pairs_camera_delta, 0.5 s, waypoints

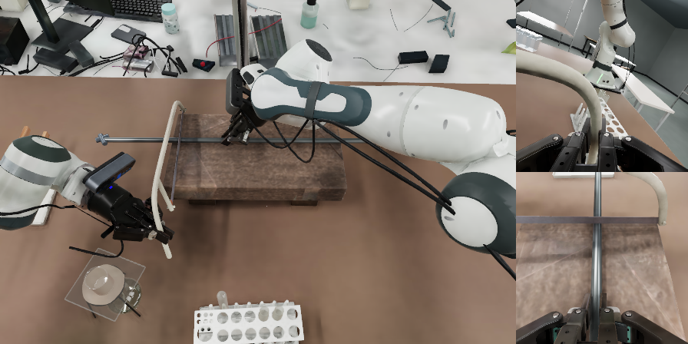R -82 -89 998, -59 45 67, -2 -83 55, 14. L -193 131 778, 86 50 -11, -36 45 -82, 12. Camera 932, 2 -55 -83

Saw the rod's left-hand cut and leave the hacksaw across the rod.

R: position x=+0 y=-1 z=+0 rotation rx=+0.1 ry=+0.1 rz=+0.1 grip=-14 | L: position x=-2 y=-102 z=+77 rotation rx=-0.3 ry=+0.0 rz=+0.2 grip=-12
